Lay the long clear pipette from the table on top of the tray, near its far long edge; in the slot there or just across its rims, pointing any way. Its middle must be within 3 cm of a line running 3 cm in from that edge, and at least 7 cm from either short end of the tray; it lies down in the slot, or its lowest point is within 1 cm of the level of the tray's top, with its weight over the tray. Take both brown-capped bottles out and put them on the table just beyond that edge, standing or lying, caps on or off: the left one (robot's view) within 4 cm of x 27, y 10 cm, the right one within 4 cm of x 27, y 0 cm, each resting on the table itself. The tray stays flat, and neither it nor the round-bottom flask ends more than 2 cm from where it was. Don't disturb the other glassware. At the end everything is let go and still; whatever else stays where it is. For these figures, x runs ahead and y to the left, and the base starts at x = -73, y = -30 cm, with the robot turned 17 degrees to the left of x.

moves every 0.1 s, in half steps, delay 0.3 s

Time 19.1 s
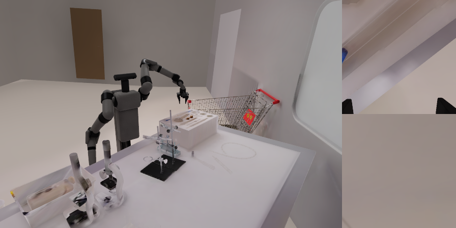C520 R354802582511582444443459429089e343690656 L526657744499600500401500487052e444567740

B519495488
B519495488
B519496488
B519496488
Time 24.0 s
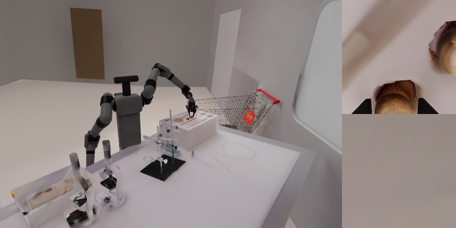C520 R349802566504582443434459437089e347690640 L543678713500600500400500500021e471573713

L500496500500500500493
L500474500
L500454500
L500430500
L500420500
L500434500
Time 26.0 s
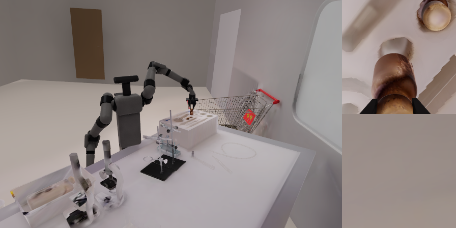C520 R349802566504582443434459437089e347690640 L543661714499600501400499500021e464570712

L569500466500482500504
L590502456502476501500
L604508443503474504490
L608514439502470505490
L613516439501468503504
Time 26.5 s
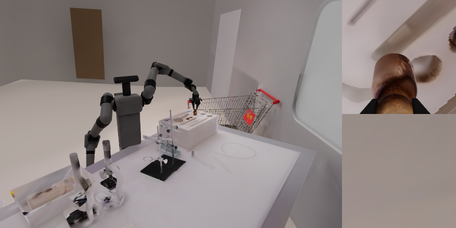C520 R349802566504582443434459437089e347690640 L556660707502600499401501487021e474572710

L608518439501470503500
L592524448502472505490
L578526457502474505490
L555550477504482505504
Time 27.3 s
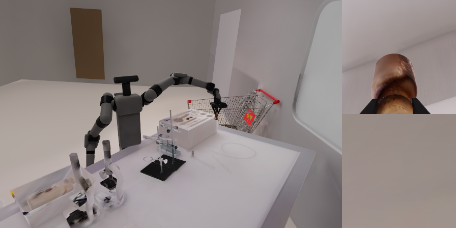C520 R349802566504582443434459437089e347690640 L593666685500600498411499454021e508592694

L495636511
L495618511504498502490
L494600508
L495570511504500502504
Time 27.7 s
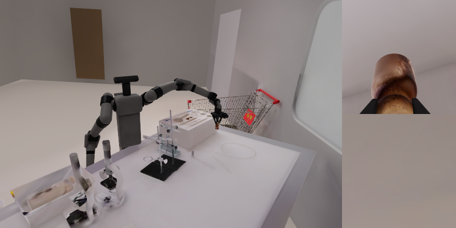C520 R349802566504582443434459437089e347690640 L595689685501600498412500453021e514602691

L495548513
L498532513503498499490
L498528513
L499520511502498501504
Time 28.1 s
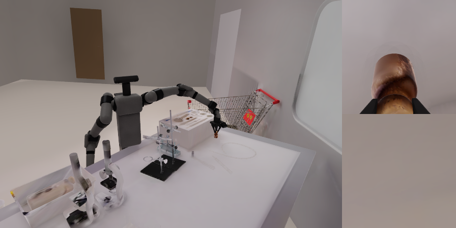C520 R349802566504582443434459437089e347690640 L594704684499600498411499454021e517611689

L497514510
L500506509504500500518
L501502507503500499518
L500502509503500499512
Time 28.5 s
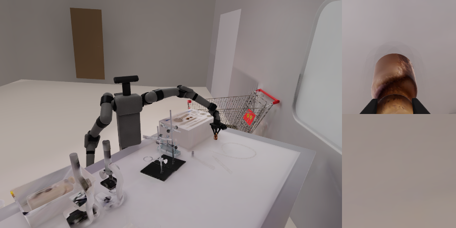C520 R349802566504582443434459437089e347690640 L594707685499600498412499452021e518613688

L497502510
L498502508
L499502506
L498500504
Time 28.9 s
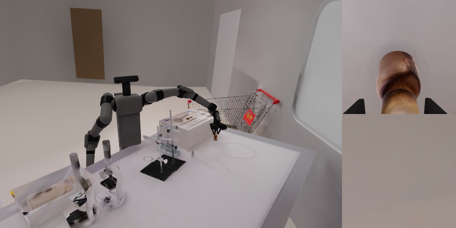C520 R349802566504582443434459437089e347690640 L594707685500600499412499453037e518614688

hold
hold
hold
L500478500
L500458500
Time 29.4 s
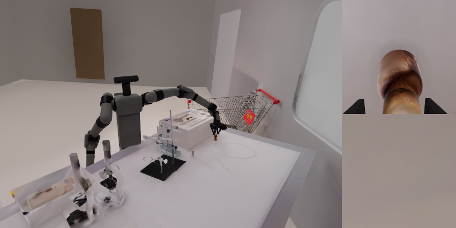C520 R349802566504582443434459437089e347690640 L594707686500600499412500453037e518613688

L500418500
L502386496
L506364501
L504360502
L494380499
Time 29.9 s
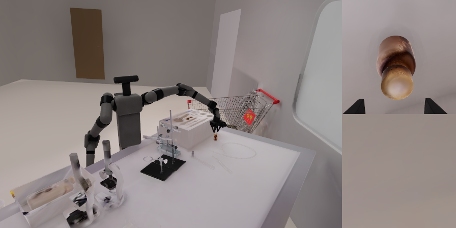C520 R349802566504582443434459437089e347690640 L594698686499600500412499453037e516608690

L487396498
L458432512500506500500
L434456518500512500500
L402480528498514499500
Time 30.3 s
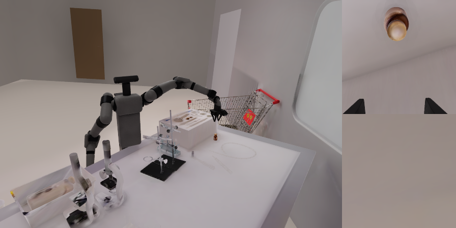C520 R349802566504582443434459437089e347690640 L592673687499600500412500453037e509594695

L387486532496516498500
L378484536496516498500
L381484536497516496500
L382488534497514496500
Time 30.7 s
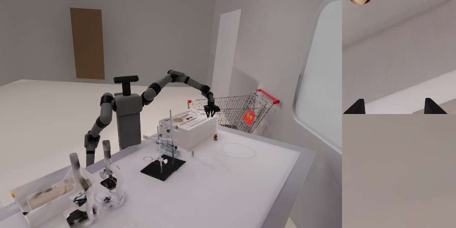C520 R349802566504582443434459437089e347690640 L573670692498600501407498462037e495582702

L387490536499514497500
L408490531499512497500
L424490526499510497500
L449492516499508497500
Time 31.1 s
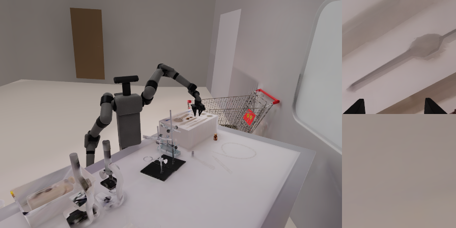C520 R349802566504582443434459437089e347690640 L548669699498600500404498473037e476572709

L463494510
L485494503
L492498498
L499498497
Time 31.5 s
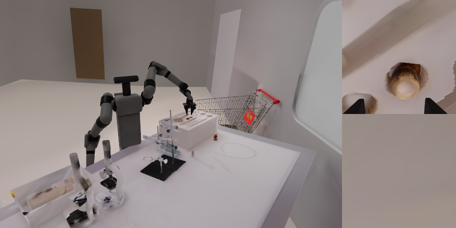C520 R349802566504582443434459437089e347690640 L537669703499600500403499478037e464569712

L499498497
L499498497
L499498497
L499498497
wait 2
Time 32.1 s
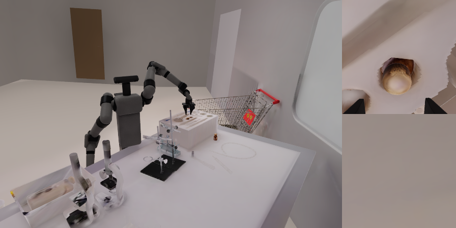C520 R349802566504582443434459437089e347690640 L535669704499600500402499478037e462569712

hold
L499514502
L497532505
L497536505
L504526506
L504522505
L503524504
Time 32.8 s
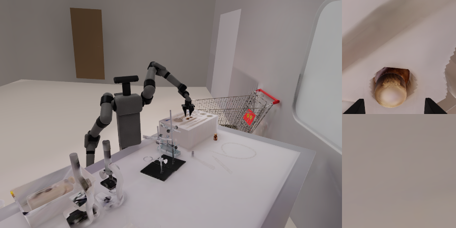C520 R349802566504582443434459437089e347690640 L534674704499600499402499478037e464570712

L503512504502500501476
L503502504502500501476
L502498505501500498488
L502498505500500500493
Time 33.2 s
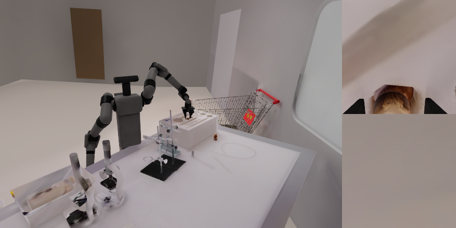C520 R349802566504582443434459437089e347690640 L534678703499600499402499479025e466571713

L503498504502500501493
L502498505502498501493
L502484505
L501472503
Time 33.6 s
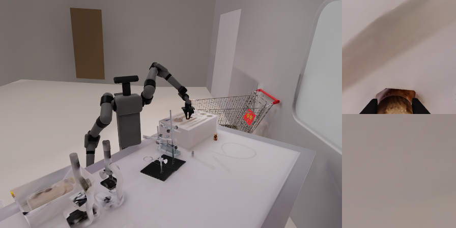C520 R349802566504582443434459437089e347690640 L535678703500600499402500480021e466571713

L501448503
L501430503
L503432504
L500440504
